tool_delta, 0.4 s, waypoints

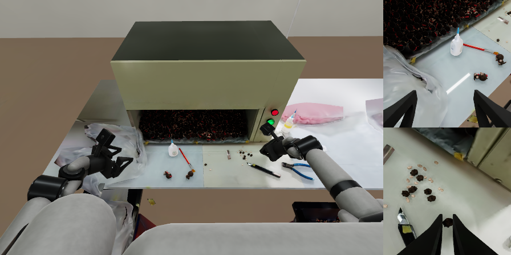R 307 665 497, -34 82 46, 81 0 59, 11. L -239 544 389, 53 53 66, 77 1 -64, 63. Base. Camera 717, 0 72 69, 100 1 0

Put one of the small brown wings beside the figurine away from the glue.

R534360523513499483494 L500500500500500500501 B500500500
